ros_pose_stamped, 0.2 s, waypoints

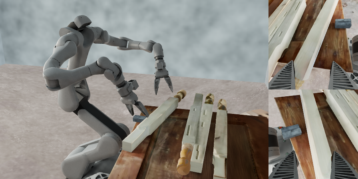R 462 -180 123, 34 36 -87, 91 -35 21, 107. L 505 228 127, 30 -49 -82, -95 -24 -21, 107. Camera 968 -1668 856, -32 88 -34, 94 34 0
right_pose: {position: {x: 0.4619, y: -0.1804, z: 0.1231}, orientation: {x: -0.782, y: -0.568, z: -0.250, w: 0.049}}
right_gripper: {position: 0.1072}
left_pose: {position: {x: 0.5052, y: 0.2284, z: 0.1270}, orientation: {x: 0.733, y: -0.609, z: 0.286, w: 0.098}}
left_gripper: {position: 0.1073}

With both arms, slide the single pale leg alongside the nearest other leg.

right_pose: {position: {x: 0.4946, y: -0.1795, z: 0.1346}, orientation: {x: -0.750, y: -0.620, z: -0.227, w: 0.035}}
right_gripper: {position: 0.1085}
left_pose: {position: {x: 0.5488, y: 0.2235, z: 0.1350}, orientation: {x: 0.660, y: -0.710, z: 0.231, w: 0.078}}
left_gripper: {position: 0.1072}
